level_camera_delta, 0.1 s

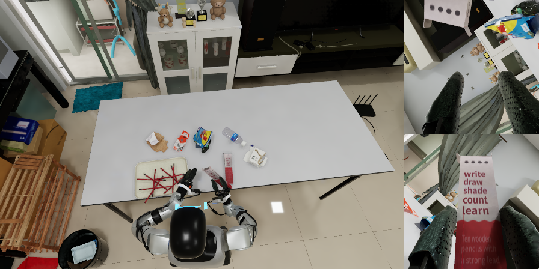R 73 1071 409, -42 -51 75, 74 -67 -4, 42. L -54 1008 432, 41 6 91, -54 82 20, 34. Camera 1185, 0 84 54, 100 0 0

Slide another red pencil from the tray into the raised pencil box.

R500500500500500500458 L462523500463480484501
